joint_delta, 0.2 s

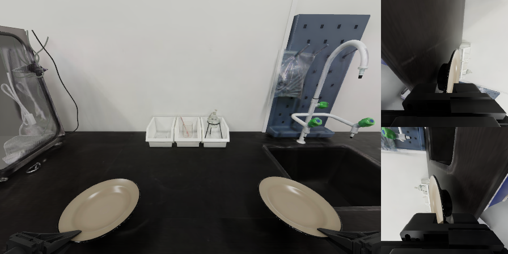R joints -33 78 25 20 -41 69, 328 -349 82, 89 20 -42, -42 -4 -91, 5. L joints 25 76 21 24 36 -72, 330 311 75, 88 -24 -41, 40 -9 91, 5. Camera 91 14 512, 90 -1 -44, -1 -100 1

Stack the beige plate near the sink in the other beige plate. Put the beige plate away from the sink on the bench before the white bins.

R495481513502480506495 L504488514500514489495
